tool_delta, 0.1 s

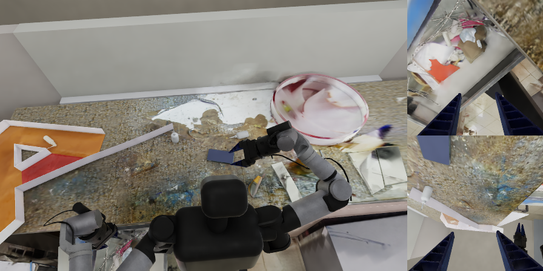R 117 947 520, -71 70 6, 7 17 -98, 59. L -444 1103 182, 0 100 0, 65 1 76, 50. Camera 1166, -2 82 57, 100 2 0

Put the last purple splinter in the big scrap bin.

done
